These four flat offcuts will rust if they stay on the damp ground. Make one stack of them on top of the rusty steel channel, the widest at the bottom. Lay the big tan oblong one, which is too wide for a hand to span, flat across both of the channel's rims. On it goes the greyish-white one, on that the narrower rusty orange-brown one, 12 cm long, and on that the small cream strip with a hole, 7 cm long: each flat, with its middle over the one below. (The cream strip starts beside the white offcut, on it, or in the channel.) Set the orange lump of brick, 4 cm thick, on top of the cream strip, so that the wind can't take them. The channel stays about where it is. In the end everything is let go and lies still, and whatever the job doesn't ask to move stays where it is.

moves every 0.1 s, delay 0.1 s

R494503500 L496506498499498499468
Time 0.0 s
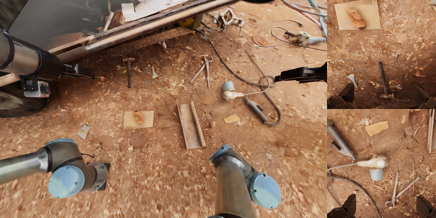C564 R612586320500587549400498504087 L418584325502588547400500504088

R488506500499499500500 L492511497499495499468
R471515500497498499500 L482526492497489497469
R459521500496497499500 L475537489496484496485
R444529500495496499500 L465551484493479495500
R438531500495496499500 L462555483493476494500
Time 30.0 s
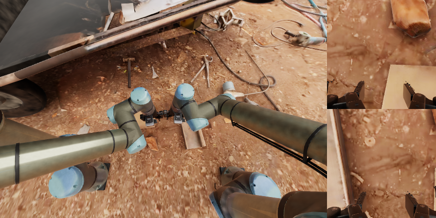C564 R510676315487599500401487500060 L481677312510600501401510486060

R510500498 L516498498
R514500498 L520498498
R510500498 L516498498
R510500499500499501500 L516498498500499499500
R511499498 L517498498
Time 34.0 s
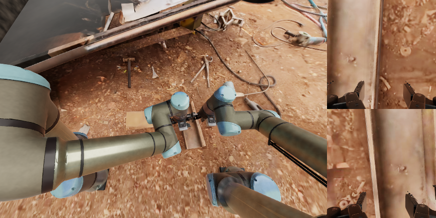C564 R550676312487599499401487496060 L521678307510600501402510481060

R501501499 L507498500
R501502499 L506499500
R500502498 L506499499
R501502498 L506499499
R501502498 L506499499
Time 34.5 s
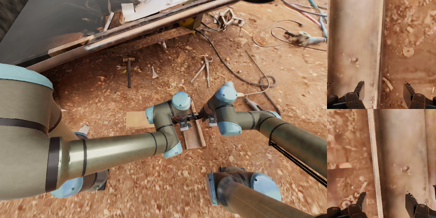C564 R552677312487599499401487496060 L523678307510600501402510481060

R501502498 L506499499
R500503498 L506500499
R500502499 L506499500
R500503499 L506500500
R499503499 L506500499
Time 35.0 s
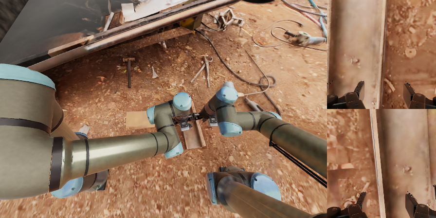C564 R553677312487599500401487496060 L524679307510600501402510481060

R499503498 L505500499
R499502498 L505499499
R498502499 L504499499
R498501499 L504498500
R498501499 L504498500
R498501499 L504498500
R498501499 L504498500
R498501499 L504498500
R498501499 L504498500
R498501499 L504498500
R498501499 L504498499
R498501499 L504498500
R498501499 L504498500
R501500499 L500496499
R505498500 L495495498
R512497501 L489494497
R516498502 L486494497
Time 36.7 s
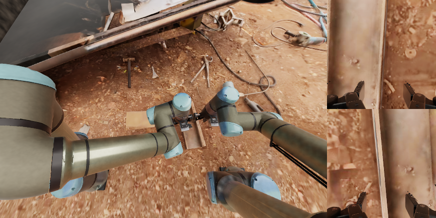C564 R554677312487599499401487495060 L523679307510600501402510482060

R511493501 L491488499
R503488499 L496482500
R482483501 L484475503
R465482503 L468473504
R445488504500501500500 L446480507500501500500
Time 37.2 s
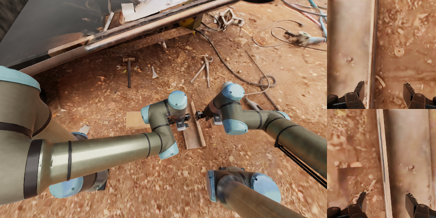C564 R554672312486599499401486495060 L516673307510599501402510482060

R437495504500502500500 L436489508500503500500
R431501504500503500500 L429496510500503500500
R431501505 L430496510501503499500
R432502505500502500500 L430497510
R431502505500502500500 L429497509501502499500
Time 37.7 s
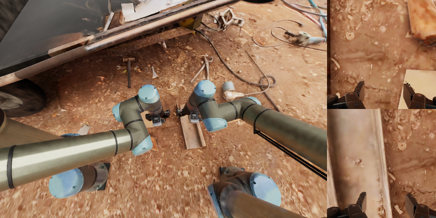C564 R525669315486599500401486498060 L486670311510600501402510485060

R432502504499503500500 L429497509500502499500
R431501505 L429497509500503500500
R432502505499502500500 L429497510
R432503504500502500500 L429498509500502500500
R438510503500503500500 L435506508500502499500
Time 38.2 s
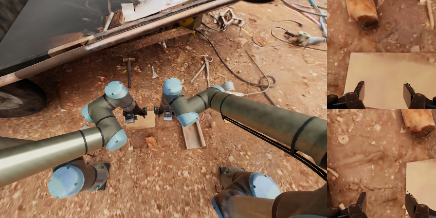C564 R493669318486599500401486502060 L453669315509600501401509489060

R444516503 L442513507501503499500
R464526503 L463523505
R480531502 L480528503
R495527500 L495526501
R498520499 L497518500
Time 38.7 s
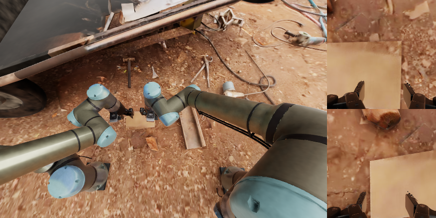C564 R474678319486599501401486504060 L434678318510599501401511491060

R501510499 L500507500
R501506499 L500503500
R501503499
R500503499
R500503499
R500502499
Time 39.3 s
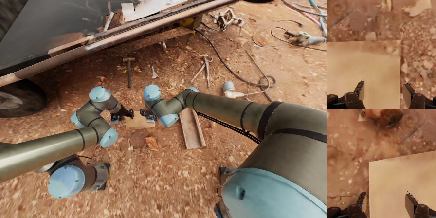C564 R473681319486599501401486504060 L433681318510599501401510491060

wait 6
R499503501 L500502500
R498506501 L501504500
R497512501 L501510500
R496514502 L501514500
R498514502 L500515500
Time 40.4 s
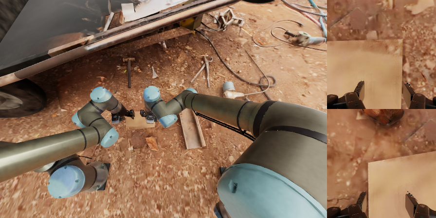C564 R473684319486599500401486504060 L434683318511599501401511491060

R499512501 L500513499
R500507500 L500511499
R500505500 L500510499
L499507499
L499504499
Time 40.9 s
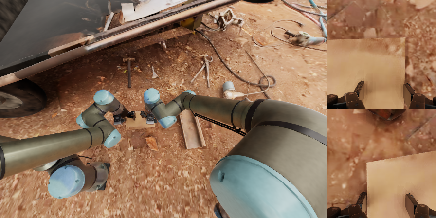C564 R472689319486599501401486504060 L434689318511599501401511491060

L499502499
hold
hold
hold
R500501500
L499501500
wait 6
R499500500
R498500500
R497500500
R497499501
R497499500
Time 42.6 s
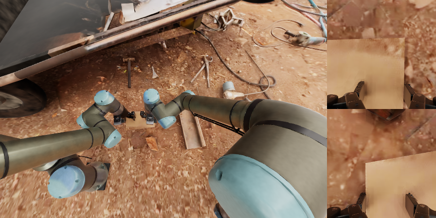C564 R472689319486599500401486504060 L434689318510599501401511491060

R497499500
R497500500
R497500501
R498500501
R498499501
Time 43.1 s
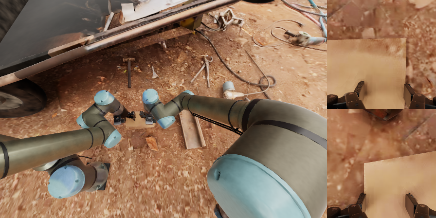C564 R471689319486599500401486504060 L434689318510599501401511491060

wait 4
R499498500
R499497500 L501500500
R498497500 L502500500
R498497500 L502500500
R497497500 L503500500
R497497500 L503499500
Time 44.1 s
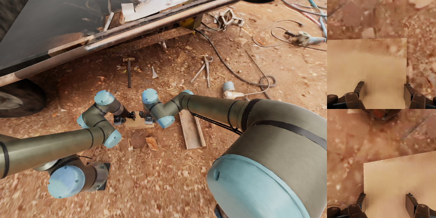C564 R470689319487599500401487504061 L434690318510599501401510491061

R497497501 L503499500
R496497501 L504498500
R496496501 L504497500
R496496500 L504496500
R496495500 L504495500
R497495500 L505493501
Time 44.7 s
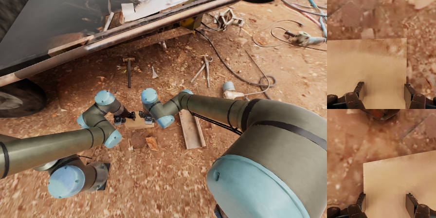C564 R470689319487599500401487504061 L434690318509600501401509491061

R497493500 L506492501
R496492500 L506491501
R496491500 L506490502
R496490501 L505489502
R496491501 L506491502
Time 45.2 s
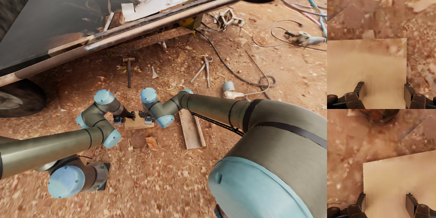C564 R470687319487599500401487504061 L434688318509600500401509491061

R496493501 L505494502
R496495501 L505496502
R496496501 L505496502
R496496501 L506496502
R496496501 L506496502
R496496501 L505496502
R496496501 L505496502
R496496501 L505496502
R496496501 L505496502
R496496501 L505496502
R496496501 L505496502
R496496501 L506496502
R497496501 L507496502
R497496501 L507496501
R498496500 L508496501
R500496500 L509497501
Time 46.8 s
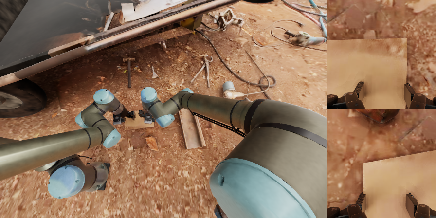C564 R470686319487599500401487504061 L434687318509600501401509491061

R501496500 L510497501
R501496501 L511497501
R501496501 L511497500
R502496501 L512497501
R503495500 L512497501500500499500
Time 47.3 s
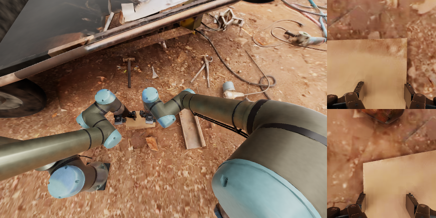C564 R472686319488599500401488504061 L436687317509600501401509491061

R503495500 L513497501
R504495500 L513497500
R504495500 L514497500
R505495500 L515496500
R506494500 L515495500
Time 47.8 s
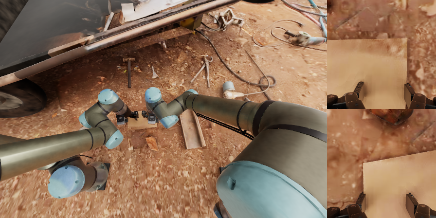C564 R476686318488599500401488504061 L440686317509600501401509491061

R506494500 L516495500500499498500
R506493500501499502500 L516495499
R506493500 L516494499
R507492500 L516493499
R506492500 L516493500
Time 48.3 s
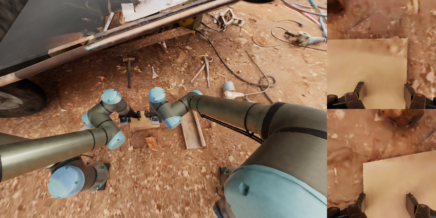C564 R480685318487599500401487504061 L444685317509600500401509489061

R507492500500499501500 L516492500
R507492500 L516492500
R507492499 L517491500
R507492499 L517491500
R507492499 L517490500
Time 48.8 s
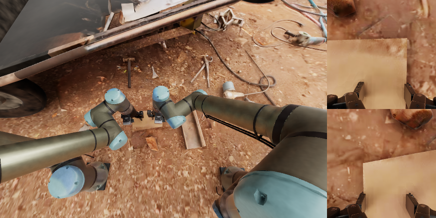C564 R485683318488599500401488503061 L449684316509600500401509489061

R507492499 L516490500501499499500
R507492499500499502500 L516490500
R507492499 L516490500
R507492499 L517490500
R507493499 L517491500
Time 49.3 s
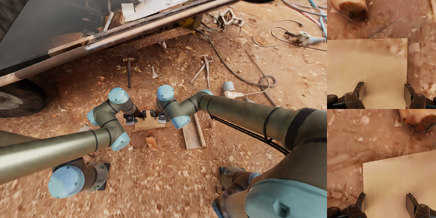C564 R490680317487599500401487502061 L453681315508600500401508488061

R507493499 L517491500
R507493499501499501500 L516491500
R507492499 L516491500
R507493500 L516491500
R507493500 L517492500
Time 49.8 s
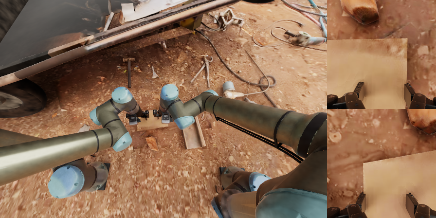C564 R494678317487599500401487502061 L458679315508600501401508488061

R507494499 L516492499
R504495499 L513494500500499498500
R503496499 L512495500
R503496500500499501500 L512495500
R504496499 L513495499
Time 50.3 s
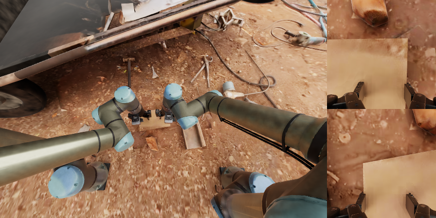C564 R498677317488599500401488502061 L462678315509600501401509487061

R503496499 L512495499
R503497499 L512496499
R502497499 L511496500
R502497499 L511496500
R501497499 L510496500
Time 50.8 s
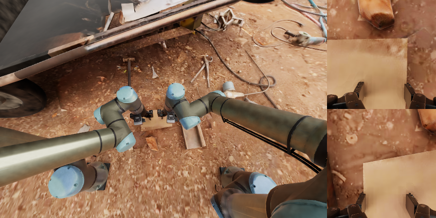C564 R501676316488599500401488501061 L465677314509600500401509487061

R501497500 L510496500
R500497500 L509497500
R500497500 L509497500
R500497499 L509497500
R499497499 L508497500
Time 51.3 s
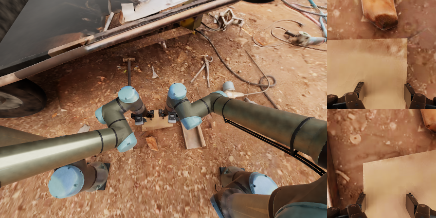C564 R503676316488599500401488501061 L466677314509600500401509487061

R499498499 L507497500
R499498500 L508497500
R499498500500499502500 L508497500
R499497500 L509497500
R499497499 L508497500
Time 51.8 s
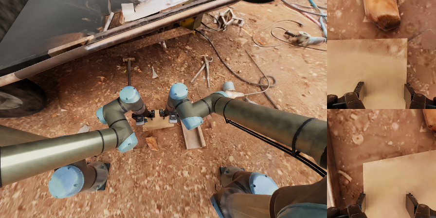C564 R504676316488599500401488501061 L467677314509600500401509487061

R499497499 L508497500
R499498500 L508496500
R499498500 L509497500
R499498500 L509497500
R499497499 L508497501
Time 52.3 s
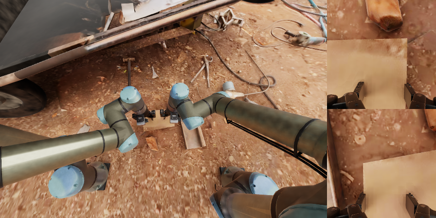C564 R505676316487599500401487501061 L468677314509600500401509487061

R498497500 L507496501
R497498500 L506496501
R496498500 L506497500
R496498500 L506497500
R496498500 L506497500
R496498500 L506497500
R496498500 L506497500
R496498500 L506497500
R496498500 L506497500
R496498500 L506497500
R496498500 L506497500
R496498500 L506497500
R497498500 L506497500
R498498500 L507497500
R499498500 L508497500
R500498500 L509497500
R502498500 L511497500501499498500
